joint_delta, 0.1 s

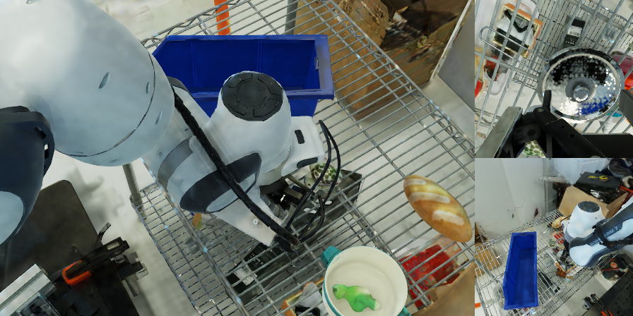R joints 8 37 3 -121 2 166 -22, 588 117 58, 11 7 -99, -51 86 1, 71. Camera 341 -244 931, 24 44 -86, 88 -48 0

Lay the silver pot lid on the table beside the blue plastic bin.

R504523497514499510504499
